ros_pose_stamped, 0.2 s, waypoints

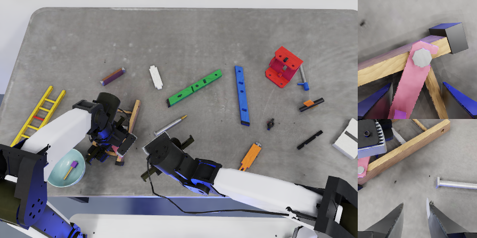R 249 81 105, 53 46 -71, 65 -76 0, 22. L 278 233 21, -3 1 -100, -85 53 3, 46. Camera 13 15 839, 41 1 -91, 2 -100 0
right_pose: {position: {x: 0.2492, y: 0.0809, z: 0.1054}, orientation: {x: -0.869, y: -0.318, z: -0.355, w: 0.132}}
right_gripper: {position: 0.0216}
left_pose: {position: {x: 0.2778, y: 0.2333, z: 0.0211}, orientation: {x: 0.483, y: -0.875, z: -0.010, w: 0.010}}
left_gripper: {position: 0.0461}

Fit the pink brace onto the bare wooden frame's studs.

right_pose: {position: {x: 0.2492, y: 0.0809, z: 0.1053}, orientation: {x: -0.869, y: -0.318, z: -0.355, w: 0.132}}
right_gripper: {position: 0.0221}
left_pose: {position: {x: 0.2794, y: 0.2317, z: 0.0218}, orientation: {x: 0.487, y: -0.873, z: -0.003, w: 0.010}}
left_gripper: {position: 0.0648}
